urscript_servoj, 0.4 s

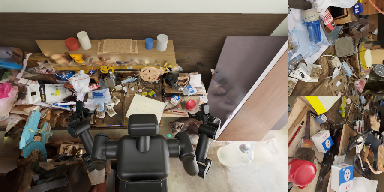R joints 22 -19 -41 -132 2 54 66, 357 -431 161, 74 33 -58, 39 -92 -2, 107. L joints 10 12 36 -130 -18 52 -72, 401 415 175, 79 -32 -52, -38 -92 -1, 107. Camera -149 12 1321, 49 -3 -87, -2 -100 2
servoj([0.3809, -0.3369, -0.7193, -2.2986, 0.0406, 0.9459, 1.1439]) # right
rq_move(0) # right
servoj([0.1678, 0.2065, 0.6366, -2.2633, -0.3221, 0.8989, -1.2636]) # left
rq_move(0) # left

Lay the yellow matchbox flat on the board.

servoj([0.0465, 0.1848, 0.4332, -2.1413, -0.1523, 0.9027, -0.9795]) # left
